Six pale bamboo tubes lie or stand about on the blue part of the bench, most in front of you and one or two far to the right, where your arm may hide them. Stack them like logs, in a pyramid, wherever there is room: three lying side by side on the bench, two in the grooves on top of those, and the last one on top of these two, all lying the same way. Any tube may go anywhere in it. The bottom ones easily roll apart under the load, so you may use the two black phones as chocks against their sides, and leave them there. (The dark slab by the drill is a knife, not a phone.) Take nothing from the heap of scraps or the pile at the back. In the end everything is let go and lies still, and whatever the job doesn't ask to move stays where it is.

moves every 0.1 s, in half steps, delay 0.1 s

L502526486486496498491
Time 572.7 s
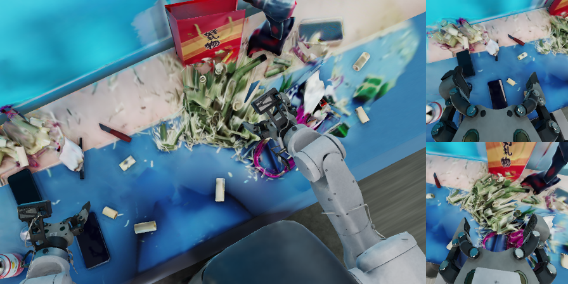C575 R533772345454559566582499558121e596766241 L404769284490559580599497515121e463762185

L503554473469492495491
L508564468463492495488
L509562471464494493493e463492479
L507562470466494494492e452488474
L505566465463494495495
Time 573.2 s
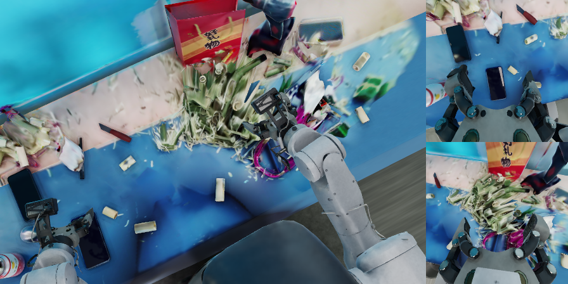C575 R533772345454559566582499558121e596766241 L405782278489579561597496523106e459761183

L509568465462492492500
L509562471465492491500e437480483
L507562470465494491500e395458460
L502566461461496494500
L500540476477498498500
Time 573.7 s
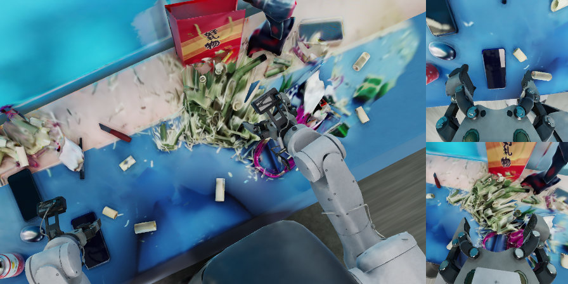C575 R533772345454559566582499558121e596766241 L406799269493594532595496532103e444756179

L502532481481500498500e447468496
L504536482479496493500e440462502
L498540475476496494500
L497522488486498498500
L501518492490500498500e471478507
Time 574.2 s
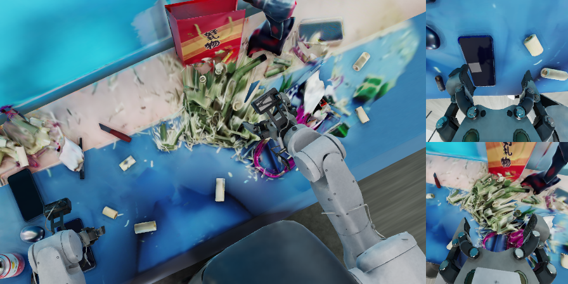C575 R533772345454559566582499558121e596766241 L407808264497599514594498535103e431748179

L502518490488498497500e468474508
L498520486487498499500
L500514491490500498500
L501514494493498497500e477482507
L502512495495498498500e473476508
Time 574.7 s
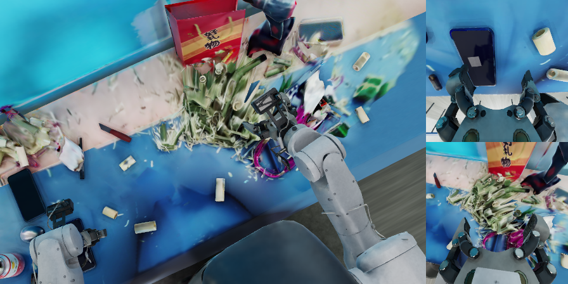C575 R533772345454559566582499558121e596766241 L408812262499600505593499536103e426745181

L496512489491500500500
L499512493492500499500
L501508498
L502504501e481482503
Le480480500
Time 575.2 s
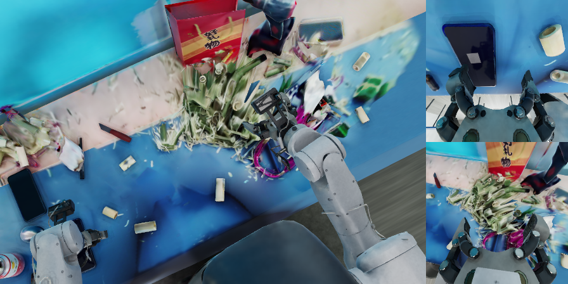C575 R533772345454559566582499558121e596766241 L408815260501600501593499537103e423742183

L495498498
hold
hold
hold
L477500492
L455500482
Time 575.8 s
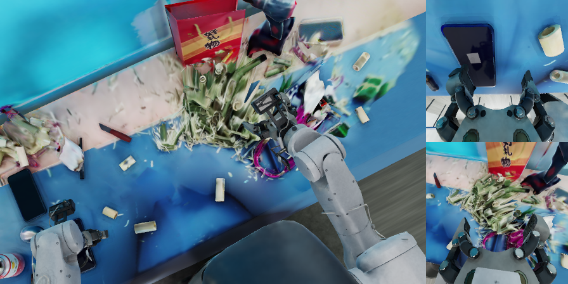C575 R533772345454559566582499558121e596766241 L407815260501600500593499537103e420740183

L442504478
L448510479e474468495
L471518487e476472500
L484520493
L500514500498502499461
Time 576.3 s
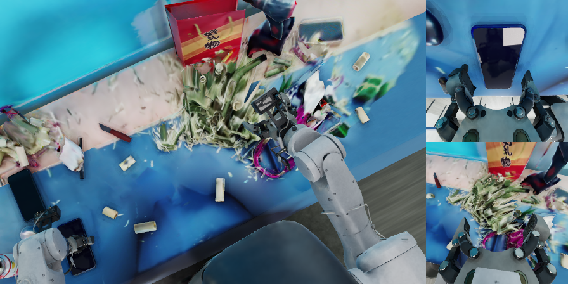C575 R533772345454559566582499558121e596766241 L397817256501600500593499537103e417735181

L502504501500502500461
L502500501500500500473
L500502500500500500491
L501502498500500500492
L501502498500500500492
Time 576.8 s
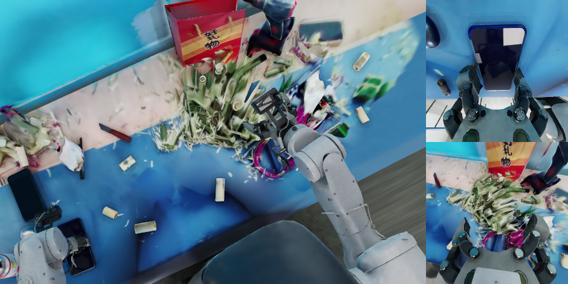C575 R533772345454559566582499558121e596766241 L397818257501600500593499537072e416735182

hold
L501482498
L501462498
L497450501500500500495e475464491
L497448501e472458494
L495468502
L499488502
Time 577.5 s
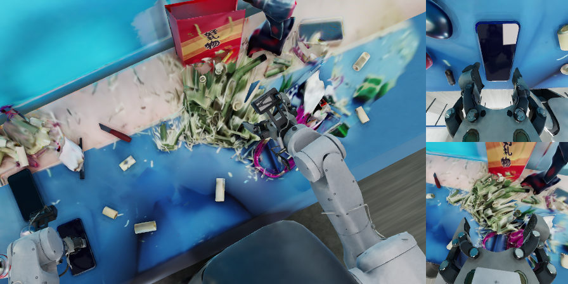C575 R533772345454559566582499558121e596766241 L397809256501600500593499537064e413729180

hold
hold
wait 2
L501512498500500500517
L501524498500500500517
L503532499500500500528
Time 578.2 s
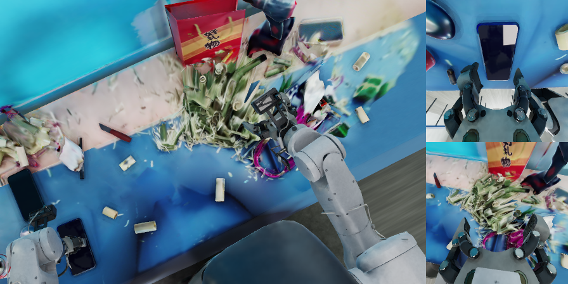C575 R533772345454559566582499558121e596766241 L397810256501600500593499537074e412729180

L504530500500500500519e497496507
L503520499500500500512e490488507
L497514497
L496512500
L499516502
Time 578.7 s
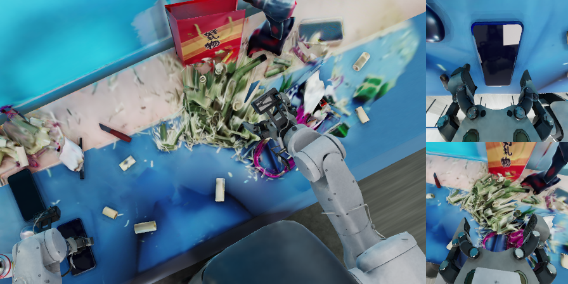C575 R533772345454559566582499558121e596766241 L398815256501600500593499537097e412728181

L501514503
L501512503e494494508
L501512503e494492508
L498510499
L497508501
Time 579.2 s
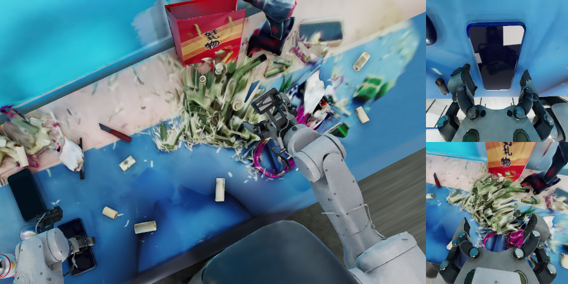C575 R533772345454559566582499558121e596766241 L398818256501600500593499537097e412728182

L499504502500500500466
L501502503500500500466
L501502503500500500477
L504504502501502498491
L504504502501502498491
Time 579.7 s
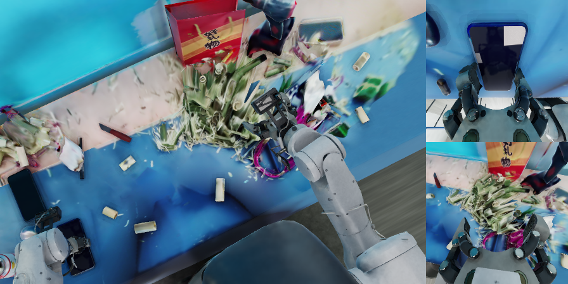C575 R533772345454559566582499558121e596766241 L397819256500600500593500537073e412728183

L504504502500500500491
L504504502
L504504500
L504504500
L504504500
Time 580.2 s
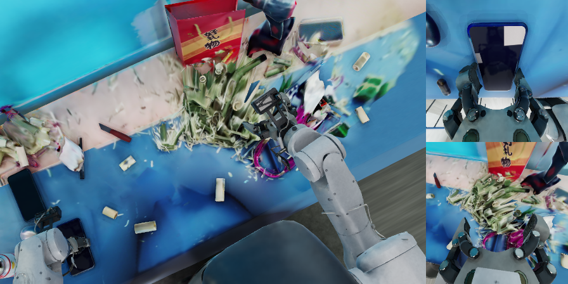C575 R533772345454559566582499558121e596766241 L397819256500600500593500537073e412728183

L504504500
L504504500
L504504500
L504504500
L504504500
L504504500
L504504500
L504504500
L504504500
L503500499
L503494499
L501484498
L498476499
L495466502500500500494
L494460504
L493472506e487476499
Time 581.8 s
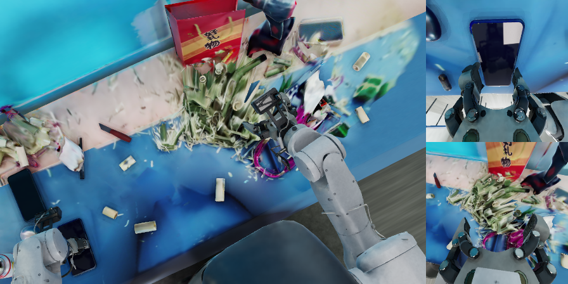C575 R533772345454559566582499558121e596766241 L398814255501600499593499536064e411726182

L500500500
L500500500
L500496500
L496492505
L497494503
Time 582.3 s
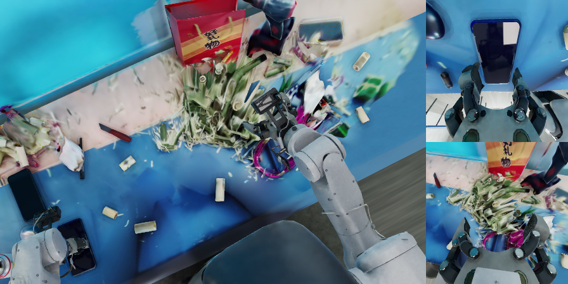C575 R533772345454559566582499558121e596766241 L399813256501600500593499536064e410724181

L497494503
L495496502
L495496502
L495496502
L497496503
L497496503
L497496501
L497496501
L505472504
L515446506501502498500
L537454516503506499513
L553480519502508501513
L570498520500510500516
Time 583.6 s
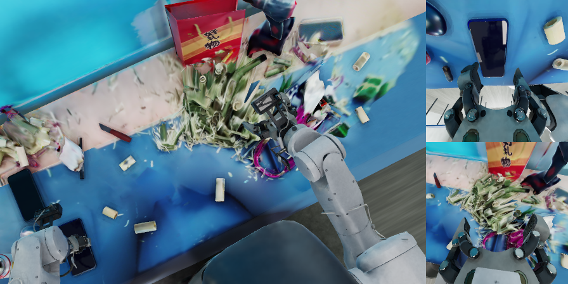C575 R533772345454559566582499558121e596766241 L403806257501600500594499535072e409722181

L572502521500510500509e499504522
L571502523502510501509e498502523
L569502522502510501505
L571502523500510500500
L571502523501510498500
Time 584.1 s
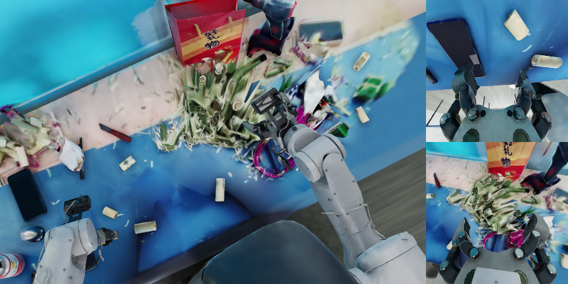C575 R533772345454559566582499558121e596766241 L421807262501600500596499528087e409724186

L573502524503510499500
L572504521500510500500e503504537
L544502513500506500500e496492529
L535500515502506501500
L536502514502506501500
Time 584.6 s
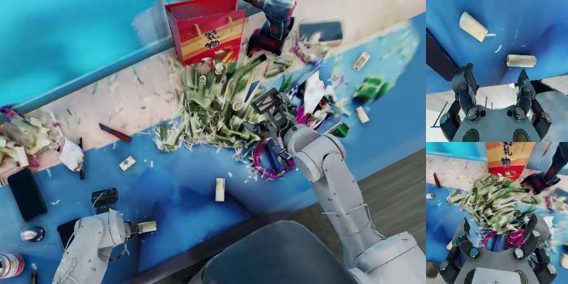C575 R533772345454559566582499558121e596766241 L436808266501600500598499521087e411726193

L546502514501506498500
L525500509e497492523
L520500509500504500500e495486522
L516500507
L520502509
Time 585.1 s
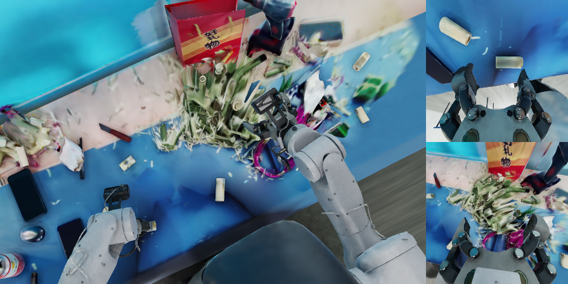C575 R533772345454559566582499558121e596766241 L443809268502600500598498518087e411726197

L516500507502502501500
L515500506e497488516
L515500506500504500500e496486520
L512500508
L512500508
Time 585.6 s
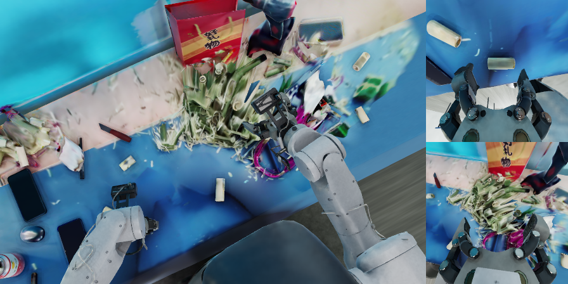C575 R533772345454559566582499558121e596766241 L447809269501600500599499516087e411725201

L509500504
L503498503
Le495490507
Le496490505
L497498503
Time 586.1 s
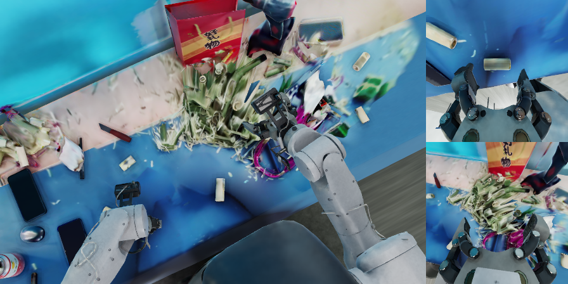C575 R533772345454559566582499558121e596766241 L449809270502600500599498515087e411725202

L496500500
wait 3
L498520499
L500540496502502501500
L503540493
L504528495
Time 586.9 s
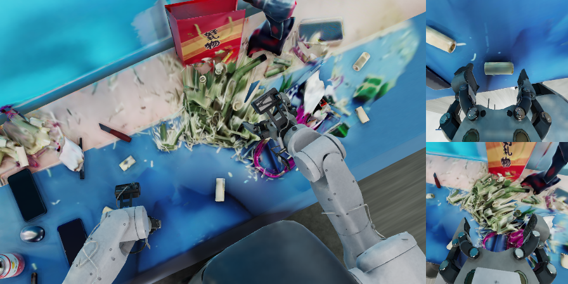C575 R533772345454559566582499558121e596766241 L448814269501600501599499515087e412726202

L501514503500502500463
L502506501500502500463
L502500501500500500474
L502496501500500500485
L499496502500500500486
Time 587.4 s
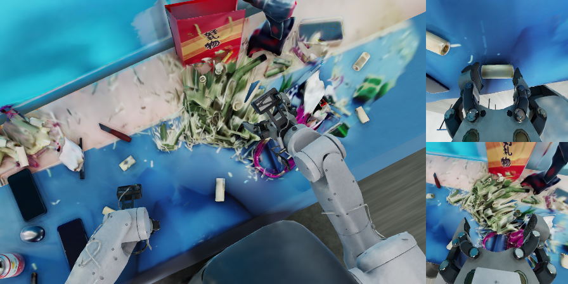C575 R533772345454559566582499558121e596766241 L449816269501600501599499514066e412727202

L502496501500500500486
L500478500
L500458500
L498446505
L499446506
L500466504e489476506
L500486504e493484506
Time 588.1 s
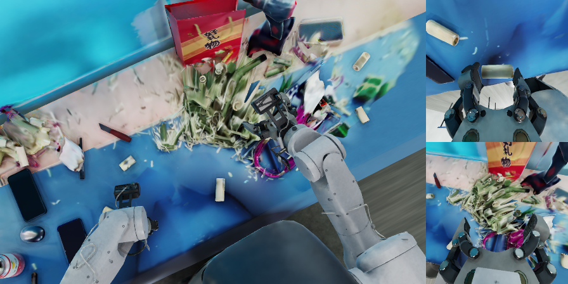C575 R533772345454559566582499558121e596766241 L449807269501600500599499514066e410724202

hold
hold
hold
L485500495500516500490
L470502489500532500490
L456502485499536502490
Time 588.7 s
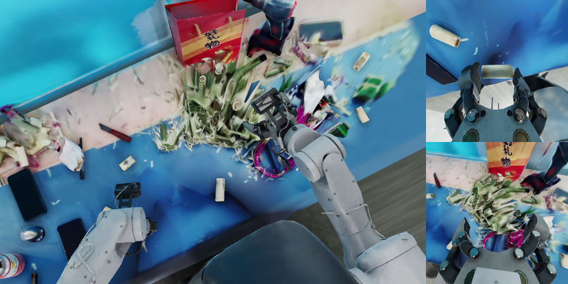C575 R533772345454559566582499558121e596766241 L448806268502600500600498505066e409721201

L458502486501534503490
L458502486501534503490
L461502485500536500490
L461500485500536500490
L458502486501536503490e489472486
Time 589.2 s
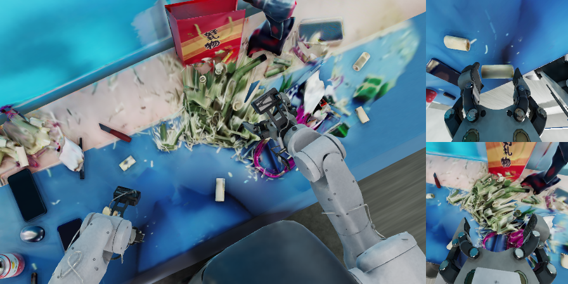C575 R533772345454559566582499558121e596766241 L439806264502600500596498472066e406716197

L458502486501536503490e490474487
L456502485499536502490
L458502486499536502490
L458502486501536503490
L460500487502536501490
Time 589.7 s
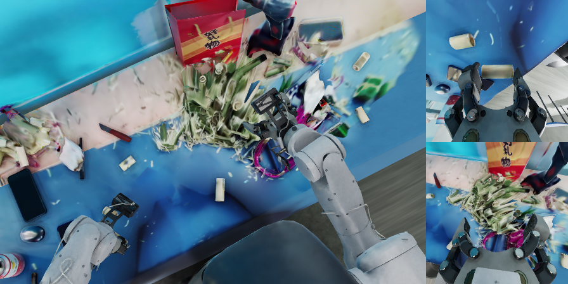C575 R533772345454559566582499558121e596766241 L430807260501600500581499441066e404711193

L459502484500536500490
L459502484499536502490
L459502484501534503490
L462502487502532501490
L466502487499528502490
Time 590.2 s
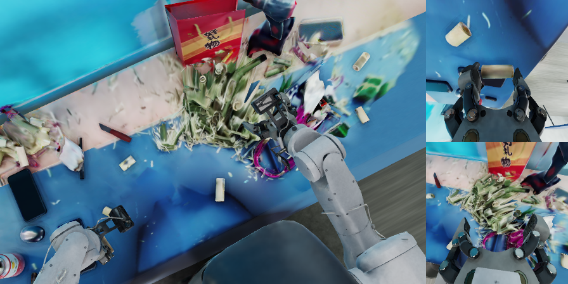C575 R533772345454559566582499558121e596766241 L420808256501600500556499417066e403708188

L474500490499522502490
L483506495500516500490
L486512496500510500490
L489514495500508500490
L493514495500508500490
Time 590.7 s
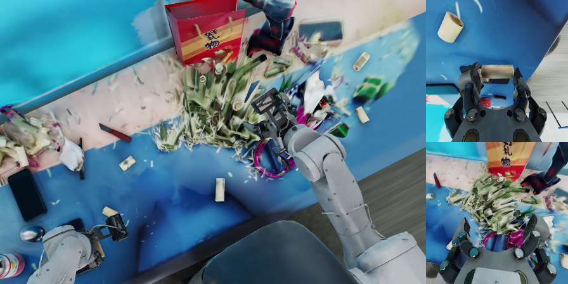C575 R533772345454559566582499558121e596766241 L415809254501600500542499409066e403707187

L493512497500508500490
L493514495499508502490
L496510498
L501506498
hold
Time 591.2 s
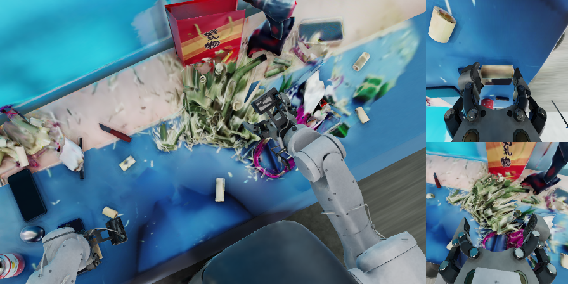C575 R533772345454559566582499558121e596766241 L414811253500600500537500407066e403707187

Le498492505
Le498492505
hold
L503500503
hold
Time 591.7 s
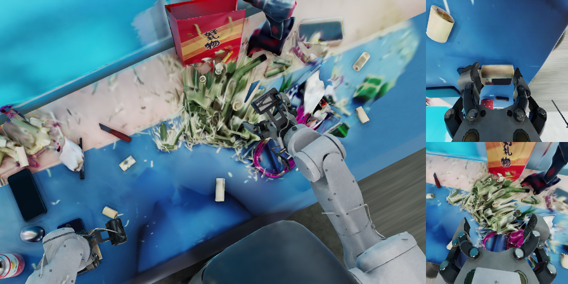C575 R533772345454559566582499558121e596766241 L413812253500600499537500407066e403706187

hold
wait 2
L503512499
L505524498
L504526495
L502520496
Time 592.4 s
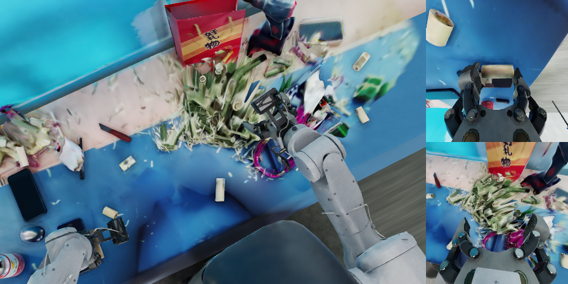C575 R533772345454559566582499558121e596766241 L414814254500600500537500407066e403707188

L501510498500502500514
L501504498500502500511
L501502498498500499508
hold
hold
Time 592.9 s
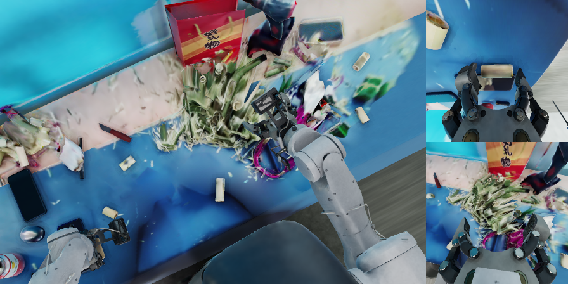C575 R533772345454559566582499558121e596766241 L414816253500600499537499407076e403708189

hold
L500474500
L500450500
L496434505
L497434503
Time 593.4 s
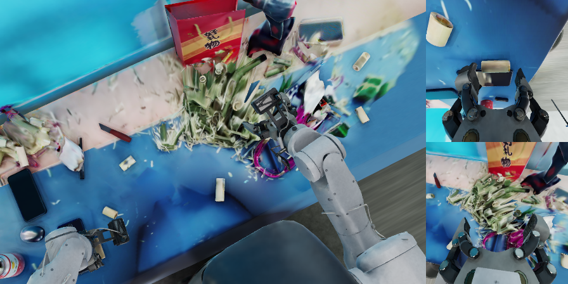C575 R533772345454559566582499558121e596766241 L415810253501600498537498407076e403706188

L497460503
L498486504
L498498499
Le497490501
R525512502495514498485 L524500511502504501507
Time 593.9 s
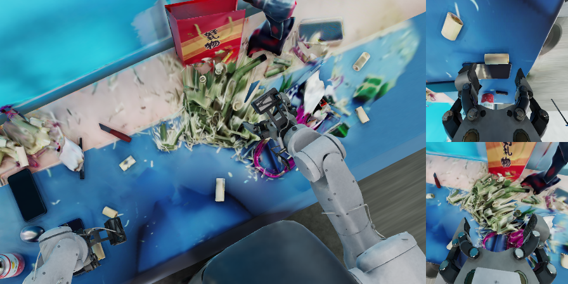C575 R533772345454559566582499558121e596766240 L415804253501600499537499407076e402704186

R552524506490530493485 L551502523502508501507e503514523
R564526504485536494478 L572504530501510498510
R560524503485536494487 L572506530501510498506
R561522505485536495484 L568504530501510498507
R559520504486534498491 L570504529501510498500
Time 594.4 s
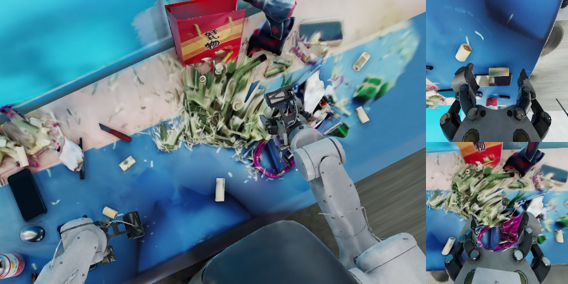C575 R546777346476569569594498534094e593767239 L427804259500600500531500405087e403706193

R560520507486536498489 L568506528500510500505
R561520505486536498494 L568506528500510500500
R560516507485536500494 L568504528500510500500
R562516508485536500500 L568504528500510500500
R560514507484536502500 L568504528500510500500
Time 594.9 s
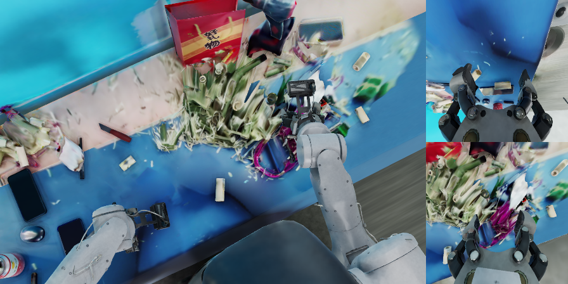C575 R562782347499578563600499503080e586767242 L444806266500600500523500403092e406711204

R560516507484536502500 L566504529500510500500
R562514508486536502500 L566504529500510500500
R553518504485536509500 L566504529500508500500
R548520501484538512500 L566506529501508498500
R549518502484538511500e393462549 L566506529501510498500
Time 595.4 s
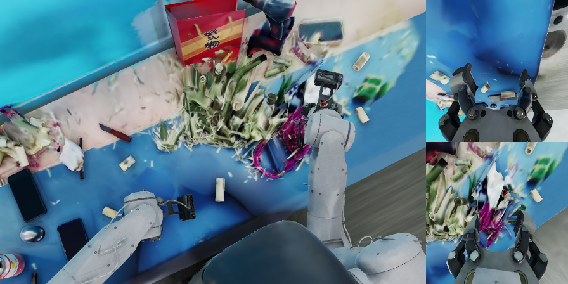C575 R579786349517585549596497472079e566765247 L460807273500600500516500401092e412716217

R547518503485536513500 L566506529500510500500
R552518506486536511500 L568506528500508500500
R554520506488536512500 L567506527500508500500
R553522508488536512500 L567506527500510500500
R558528506488538512500 L567506527500510500500e546500553
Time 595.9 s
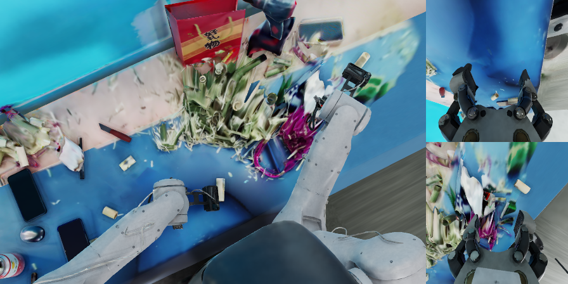C575 R594791349523592531582499443079e550756261 L477808281500600500508500400092e422720229

R560528509490538513500 L567506527500508500500e549498552
R560534507490536513500e509470568 L563504530500508500500
R558538506491534511500e515470566 L566504529500510500500
R535522505494520508500 L538502517500506500500
R529522504497516507500 L534502513500504500500
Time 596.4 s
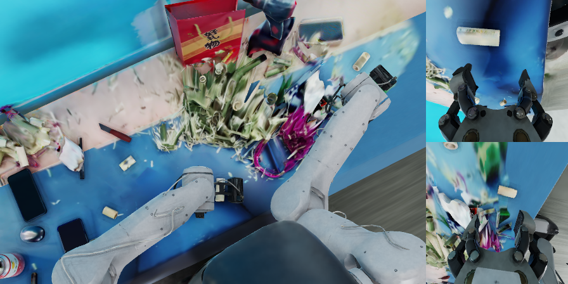C575 R607799350521597516561500421079e551750276 L493809287500600500500500400093e433721241

R531528505497518507500e508478536 L534504517499504502500e534492528
R534530502495518507500e509476539 L545504516500506500500e539490530
R514514504498510505500 L523500512
R514512504498508504500 L516502509500502500500
R516516503498510504500 L517502510
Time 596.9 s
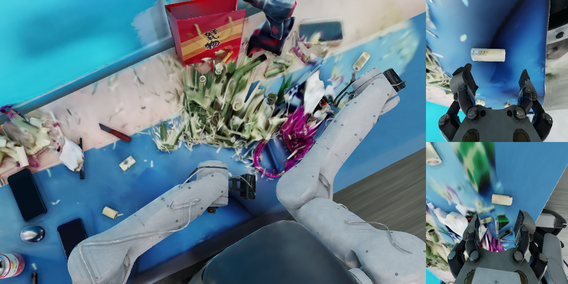C575 R613805351518598511552500414079e553746283 L500810290500600500497500400093e440720246

R519516502498510504500 L522502510500504500500
R516512503499508502500 L517502505
R513508501499506502500 L515502505e514488513
R510508502499506502500e505492513 L513502506e512486512
R510510502501506503500e507492514 L509500509502502501500
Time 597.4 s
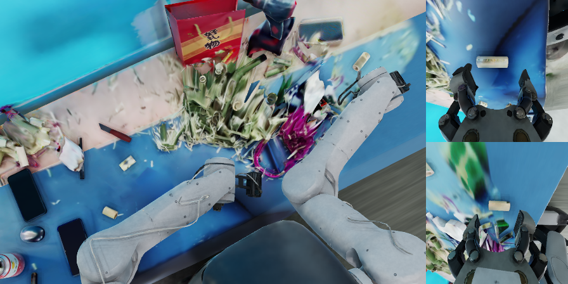C575 R616808351516598508546500411079e557746285 L504810292500600499495499400093e444720248

R510510502500506504500 L510500507
R509506500499506502500 L509500504
R506502501 L505500502
hold
hold
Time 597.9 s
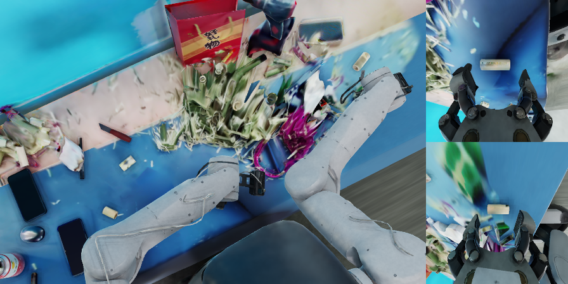C575 R618810351515599507543500410079e558745287 L506810293500600500494500400093e447719250

hold
L498518505500504500500
L497538512
L495538507
L498526499
L501512498498502499465
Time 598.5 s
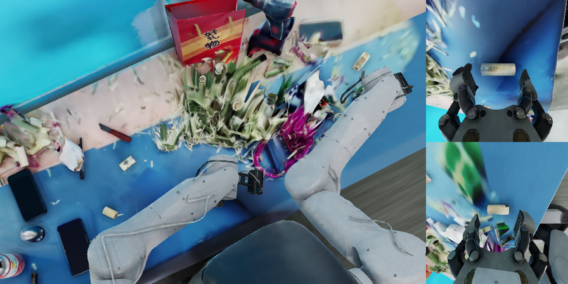C575 R618810351515599507542500409079e558745287 L506816295500600500493500400093e449721249

L501504498498502499465
L500500500500500500476
L500500500500500500486
L500500500500500500486
L500500500500500500486
L500480500
L500460500
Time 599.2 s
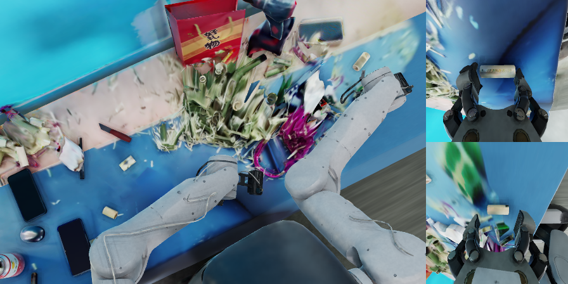C575 R618810351515599507542500409079e558745287 L506816294500600499492499400072e449721249

L501448503
L498448504
L498468504
L498488504
L496498500
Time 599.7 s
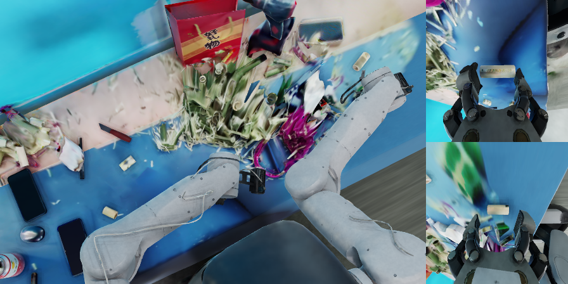C575 R618810351515599507542500409079e558745287 L506807295500600500492500400072e446717250

hold
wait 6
L474500489500496500490
L447500476500492500490
L430500471500490500490
L431500469500490500490
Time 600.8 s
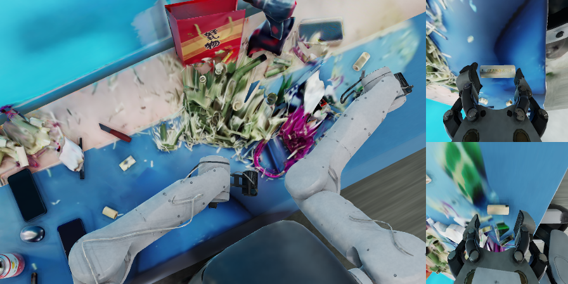C575 R618810351515599507542500409079e558745287 L499806292500600500496500400072e440716247

L433500468500490500490
L431500467499490502490
L431500467500490500490
L432500470502490501490
L432502470502490501490
